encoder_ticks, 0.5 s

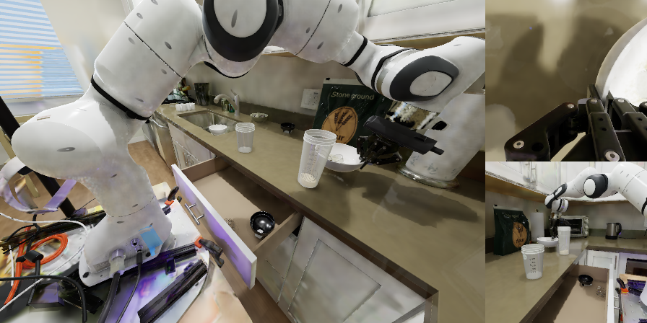R joints -22 48 -16 -64 26 102 -41, 648 -337 574, 2 26 -96, -2 96 26, 8. Camera 35 -418 855, 55 66 -51, 77 -64 0
1800,2588,1862,1314,2344,3213,1584,8

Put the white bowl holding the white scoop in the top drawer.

1791,2616,1862,1382,2337,3167,1613,0
